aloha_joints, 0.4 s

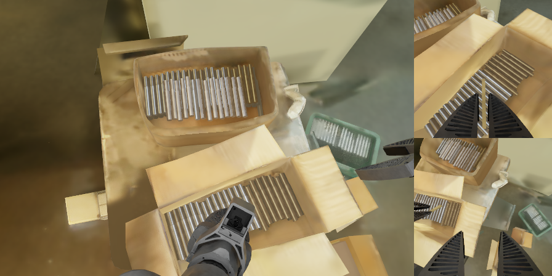R joints 51 -78 -106 -99 71 -69 32, 498 -355 922, 14 28 -95, 50 -85 -17, 71. L joints -36 21 121 -115 -126 6 56, 437 -95 792, 40 -25 -88, -54 -84 0, 19. Base. Camera 374 -16 1508, 31 -6 -95, -10 -99 3
[-0.626, 0.374, 2.108, -2.014, -2.191, 0.097, 0.969, 0.16, 0.899, -1.367, -1.848, -1.723, 1.235, -1.199, 0.555, 0.60, 0.000, 0.000, 0.000]

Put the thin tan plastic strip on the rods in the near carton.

[-0.798, 0.438, 2.100, -2.219, -2.336, 0.063, 1.026, 0.49, 0.899, -1.367, -1.848, -1.723, 1.235, -1.199, 0.555, 0.60, 0.000, 0.000, 0.000]
